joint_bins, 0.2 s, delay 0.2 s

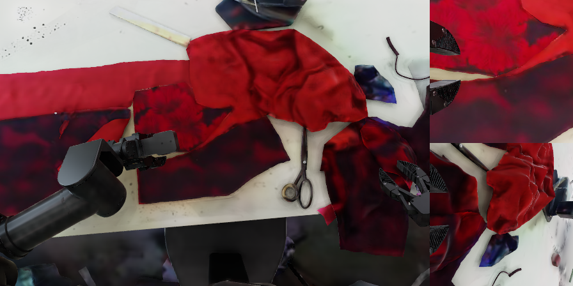R joints 60 -28 -47 -139 -29 37 35, 265 -400 140, 65 28 -71, 41 -91 1, 45. L joints -21 64 -46 -136 5 67 -48, 317 210 67, 9 -27 -96, -97 -22 -3, 36. Camera 261 57 1010, 8 0 -100, 0 -100 0

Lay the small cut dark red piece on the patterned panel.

127 125 129 133 129 125 131 72 122 126 120 129 124 130 125 73
